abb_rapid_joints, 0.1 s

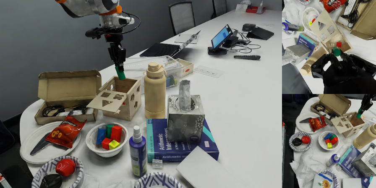R joints 21 27 2 -94 -10 112 48, 597 215 215, -9 -19 -98, 34 92 -21, 30. Camera 69 -349 558, 65 55 -53, 63 -78 -4
MoveAbsJ [21.3,26.8,1.8,-94.1,-10.2,112.4,47.6], vmax, fine, tool0;
g_MoveTo 29.8;

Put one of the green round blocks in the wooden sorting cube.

MoveAbsJ [21.6,29.4,1.8,-90.7,-9.8,109.5,47.3], vmax, fine, tool0;
g_MoveTo 0.3;
